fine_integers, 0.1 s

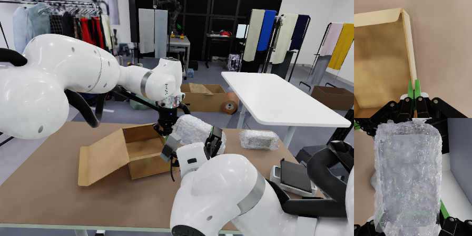R 410 -115 228, 97 -23 -11, 4 -27 96, 80. L 609 25 83, 0 0 -100, 35 -94 0, 4. Camera -104 6 588, 87 -2 -48, 0 -100 5
40956,-11493,22775,15656,9386,11660,8025,60913,2494,8318,-30904,-5604,14,377

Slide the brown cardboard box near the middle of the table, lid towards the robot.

40972,-11476,22762,15656,9393,11658,4006,61715,1812,8330,-30333,-8156,36,10
